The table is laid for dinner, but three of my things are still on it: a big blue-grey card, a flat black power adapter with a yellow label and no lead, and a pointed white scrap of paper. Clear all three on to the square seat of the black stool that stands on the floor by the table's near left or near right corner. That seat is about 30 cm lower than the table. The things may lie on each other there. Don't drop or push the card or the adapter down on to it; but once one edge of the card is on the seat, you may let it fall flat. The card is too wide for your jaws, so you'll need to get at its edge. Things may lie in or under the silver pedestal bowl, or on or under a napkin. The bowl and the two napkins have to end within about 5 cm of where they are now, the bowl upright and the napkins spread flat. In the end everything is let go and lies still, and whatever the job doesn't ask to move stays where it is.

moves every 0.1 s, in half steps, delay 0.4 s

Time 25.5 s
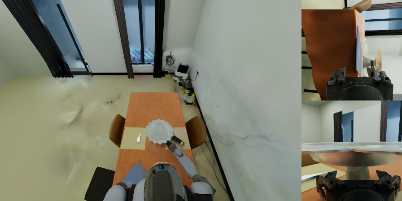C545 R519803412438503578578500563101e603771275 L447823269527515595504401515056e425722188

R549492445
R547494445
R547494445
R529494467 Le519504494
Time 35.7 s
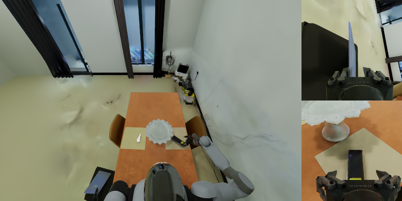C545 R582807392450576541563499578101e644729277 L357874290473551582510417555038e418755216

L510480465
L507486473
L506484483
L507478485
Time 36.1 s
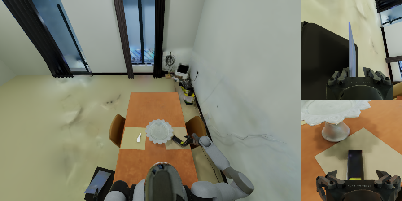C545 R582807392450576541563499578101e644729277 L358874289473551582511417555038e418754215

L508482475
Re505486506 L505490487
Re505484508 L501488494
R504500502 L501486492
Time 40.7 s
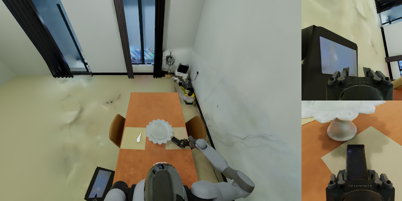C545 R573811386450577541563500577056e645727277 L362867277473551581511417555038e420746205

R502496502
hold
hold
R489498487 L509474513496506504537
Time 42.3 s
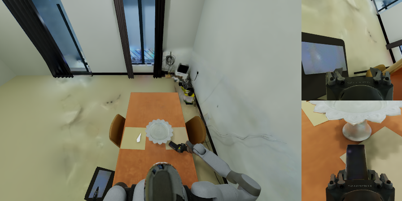C545 R564809373450577540562500578056e648721272 L369846287481556581528424559075e417725192

R473500475 L527448527493514507500
R467502467500496500490 L528438533493516507500
R475504474e503490506 L521456528496512504500
R476502478e503490510 L525460528497512506500
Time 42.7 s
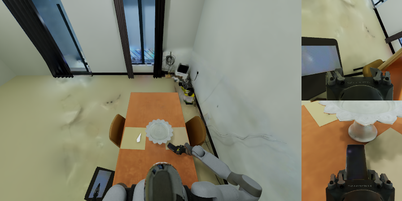C545 R559809368449577539561500579056e649720271 L374835292485558580536428559075e415716190

R472498479 L529454531493514509500
R463498476 L534442543493516509500
R474502479 L527460531496512504500
R468504479498496502490 L531468533496512504500
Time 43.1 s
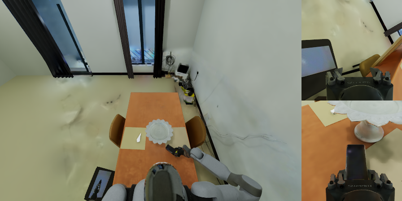C545 R554809363450577539560499580056e649720271 L378825297489561578545433559075e412705189

R464504478 L534466537491516507500
R457502474 L543454550493518509500
R470502481500496500490 L530470533497512506500
R466502483e498502518 L533478533494512505500
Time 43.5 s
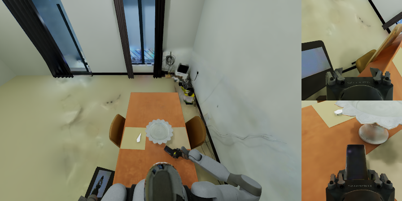C545 R550809360449577539560499580056e649720271 L383816303492563577553437557075e410699190

R462502482e494506523 L536478541491516509500
R454500479 L546470554493518509500
R452502481500496502490 L548478553493516509500
R450502481 L548482555493518509500
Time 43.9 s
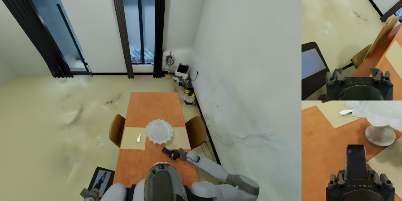C545 R544809356449577538559499581056e648722272 L389810311496567574561443555075e406695192

R452502481498496500490 L550484555495518507500
R450502483e487516531 L546488556495516509500
R448502487500496502490e486514536 L548490555493516509500
R451500489 L550490555493516507500e444510564
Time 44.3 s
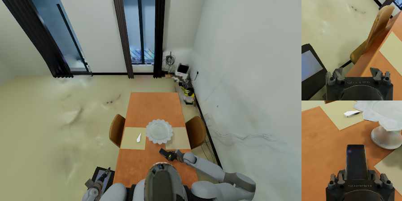C545 R535810353448577538558499581056e646725276 L398805322500572570572451550075e399694198

R451500489 L548490557495516509500e443510572
R450502487500496502490 L546494558493516509500
R450502485e482512538 L548494553493516507500
R452504487e480508544 L546496554493516509500
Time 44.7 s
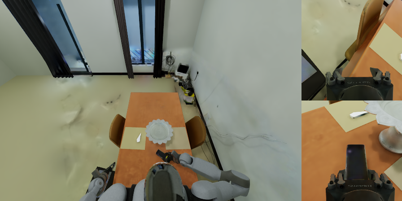C545 R527810351448577537557499582056e643729281 L407803333503575566579458544075e389697208

R449498491502496502490 L546500554493516509500
R447498489 L546500554493516509500
R450502487500496500490 L541504552493516509500e462482622
R450504487e475506549 L542504554493516509500e467472634
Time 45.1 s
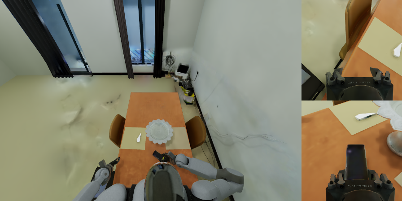C545 R519811349448577536556500583056e640733286 L415802343505578562585464538075e379699223

R452502487e475498555 L537506550493514511500
R453500493502496502490 L538506554493514511500
R451500491 L540510554493516509500
R451502491500496502490 L534510555493516511500
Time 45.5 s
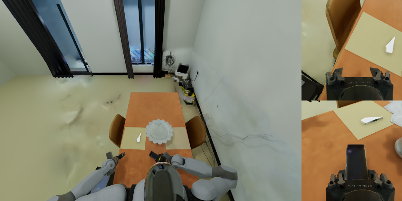C545 R510811347447577535555499584056e635737292 L425802355508582557591471529075e371698246

R455506489e469500547 L534514553493514511500
R459510490e469492553 L534512557493514511500
R459508494 L534512555493514511500
R461512494 L534512557493514511500e537494591
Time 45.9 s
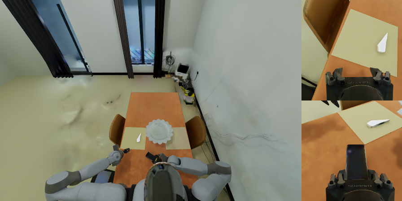C545 R501811345446577535554499584056e630739300 L434803365509585551595478520075e370692274

R465514491e472498537 L534516557493516511500e541500584
R469516491500498500490e472488543 L534514557495514509500
R474518497 L534514559495514509500
R476520498 L536514559493514511500
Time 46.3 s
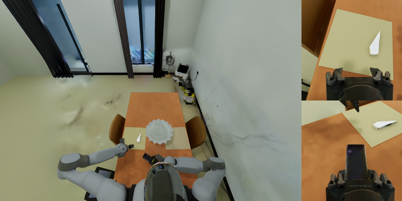C545 R493814344446577534553499585056e623740308 L444806378508589545599486509075e377686300

R480522498e479490530 L534512559493514511500
R479522496e477484534 L534512559495514509500
R482522500 L534514561495512509500e554514557
R482522498 L536512559493512509500e556516555
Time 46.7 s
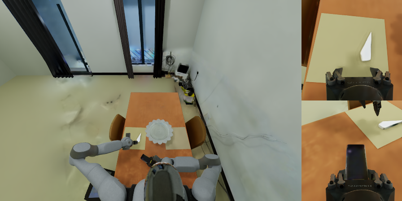C545 R489817342446577534552499585056e619740313 L452808387508591540600492500075e386686314

R488512499500500502529e487496515 L518506536497506506500
R492504499500500502529e493490513 L500502516
R498502500500498500525 L494504501
R498504496500498500509 L494502501
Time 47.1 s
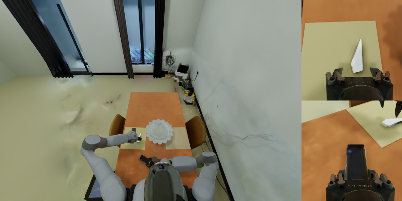C545 R486822342446577534552499585056e615739318 L461811398506594535599497489075e396686327

R500504498 L494502501
R500504498
hold
hold
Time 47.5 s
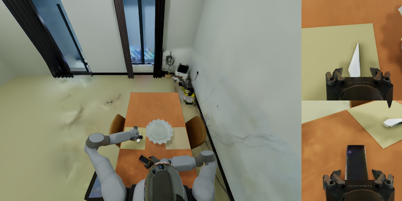C545 R485822342445577533552500586083e614738319 L462811402505594534599499488075e400687330

R507472493
R515446488
R521438490
R514460495e514460517
R514468495e506456523
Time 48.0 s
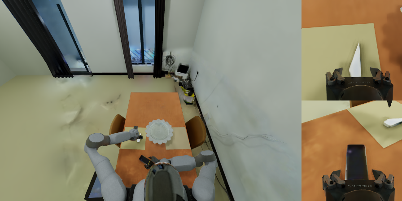C545 R485822342445577533552500586084e614738319 L462811401505594534599499488075e400687330

R512468495
R509468493
R512476495
R510480497e502462518
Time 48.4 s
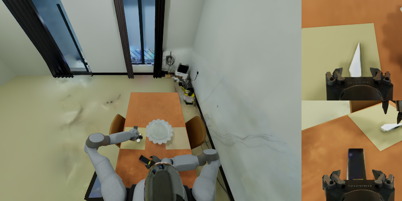C545 R488812340445577533552500586084e618732320 L462811401505594534599499488075e400687330

R510484499e498458524 Le506490503
R506482499 Le507488505
R504486496 L502496502
R506486495 L504498502
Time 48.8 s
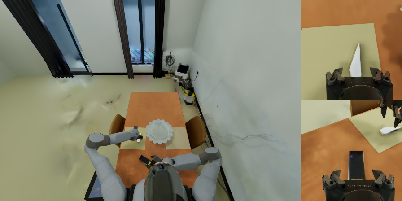C545 R489807339445577533552500586084e619728322 L462811401505594534599499488075e400687330

R508488499e499472512
R506492499e497474514
R502496500
hold
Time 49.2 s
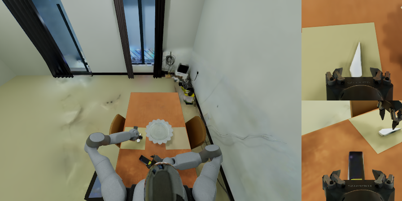C545 R490804338445576533551500586084e619722325 L461812401504594534599500488075e401686331

hold
hold
L500524504
L501546508500498500500
